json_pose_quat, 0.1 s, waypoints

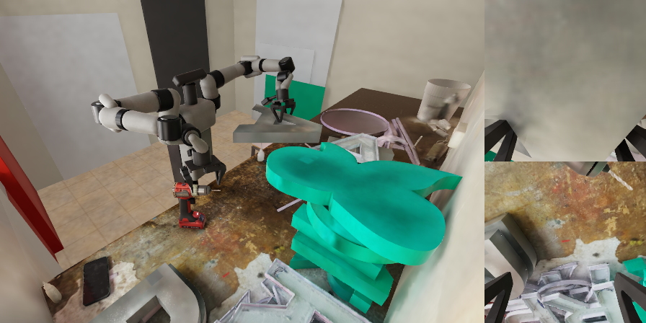R 347 -320 290, 10 -9 -99, 47 88 -3, 89. L 377 205 344, 30 -24 -92, 10 97 -22, 78. Camera 793 -752 804, -47 68 -56, 83 56 0
{"right": {"position": [0.347, -0.320, 0.290], "rotation": [0.061, 0.242, 0.968, -0.033], "gripper": 0.089}, "left": {"position": [0.377, 0.205, 0.344], "rotation": [0.155, 0.031, 0.980, -0.118], "gripper": 0.078}}

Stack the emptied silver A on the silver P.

{"right": {"position": [0.345, -0.285, 0.304], "rotation": [0.074, 0.192, 0.978, -0.021], "gripper": 0.090}, "left": {"position": [0.363, 0.180, 0.343], "rotation": [0.159, 0.070, 0.977, -0.127], "gripper": 0.038}}
